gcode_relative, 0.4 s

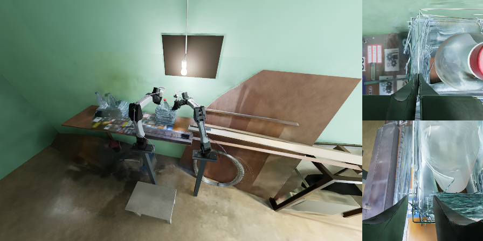R 411 77 238, -4 94 -34, 96 -6 -28, 35. L 442 246 270, 79 3 -61, -11 -98 -19, 2. Camera -632 -168 934, 77 11 -63, 14 -99 0

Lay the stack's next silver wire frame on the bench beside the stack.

T1 G91 G1 X-0.6 Y0.6 Z-7.7 A0.0 B0.0 C0.0 S34.3
T2 G91 G1 X-0.5 Y0.1 Z-0.4 A0.0 B0.2 C0.0 S0.0
